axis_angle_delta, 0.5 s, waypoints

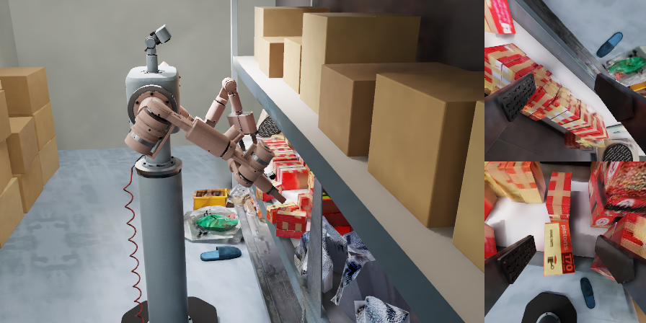R 471 -77 116, 71 9 -70, 13 -99 0, 82. L 429 406 161, 29 -3 -96, -64 74 -21, 82. Camera 85 -1768 893, 13 93 -34, 99 -14 0

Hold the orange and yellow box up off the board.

right position: 0.9 1.8 -3.0; rotation: 0.06 -0.28 0.96 5.8
left position: 0.0 0.0 0.0; rotation: -0.04 1.00 -0.05 0.1
